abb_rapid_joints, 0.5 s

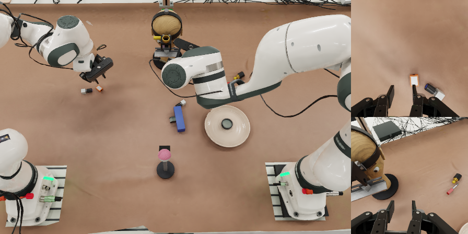R joints 41 11 20 -122 -61 127 126, 417 -80 215, 64 -18 -75, -38 -92 -11, 37. L joints 31 25 -52 -136 34 150 89, 459 307 67, -1 -6 -100, -68 73 -4, 39. Camera -202 -9 1072, 42 -2 -91, -3 -100 1
T_ROB_R: MoveAbsJ [40.6,10.9,19.5,-122.5,-61.2,127.0,126.1], vmax, fine, tool0;
T_ROB_R: g_MoveTo 37.5;
T_ROB_L: MoveAbsJ [31.3,24.6,-51.9,-135.7,33.6,149.5,89.3], vmax, fine, tool0;
T_ROB_L: g_MoveTo 38.5;

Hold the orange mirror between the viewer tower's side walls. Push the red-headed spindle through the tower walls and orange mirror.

T_ROB_R: MoveAbsJ [35.7,20.1,15.0,-121.9,-45.1,122.1,143.5], vmax, fine, tool0;
T_ROB_R: g_MoveTo 36.3;
T_ROB_L: MoveAbsJ [30.9,21.3,-50.4,-137.4,34.3,148.8,89.6], vmax, fine, tool0;
T_ROB_L: g_MoveTo 38.3;
